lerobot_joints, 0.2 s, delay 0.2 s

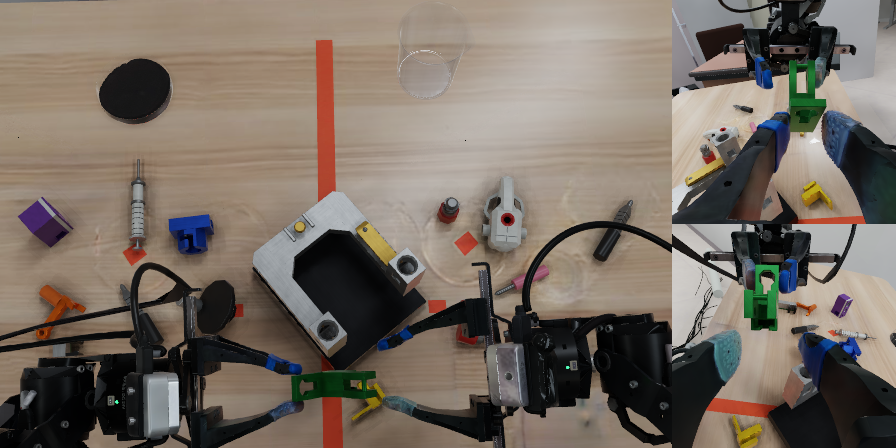R joints 25 53 -66 77 -2 35 58, 202 -48 182, -1 100 -10, 98 3 18, 38. L joints -16 -43 56 73 7 -35 -65, 193 25 185, 0 -100 8, -98 -2 -18, 20. Camera 129 -4 816, 30 -1 -95, -4 -100 0
{"right_j1.pos": 25.2, "right_j2.pos": 52.6, "right_j3.pos": -66.2, "right_j4.pos": 77.4, "right_j5.pos": -1.6, "right_j6.pos": 35.5, "right_j7.pos": 57.8, "right_grip.pos": 40, "left_j1.pos": -15.6, "left_j2.pos": -42.8, "left_j3.pos": 56.4, "left_j4.pos": 72.6, "left_j5.pos": 6.8, "left_j6.pos": -34.7, "left_j7.pos": -65.4, "left_grip.pos": 21}

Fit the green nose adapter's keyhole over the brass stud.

{"right_j1.pos": 26.6, "right_j2.pos": 53.0, "right_j3.pos": -68.4, "right_j4.pos": 77.4, "right_j5.pos": -0.9, "right_j6.pos": 34.9, "right_j7.pos": 57.7, "right_grip.pos": 41, "left_j1.pos": -17.6, "left_j2.pos": -43.5, "left_j3.pos": 59.5, "left_j4.pos": 73.0, "left_j5.pos": 4.3, "left_j6.pos": -33.3, "left_j7.pos": -64.8, "left_grip.pos": 0}
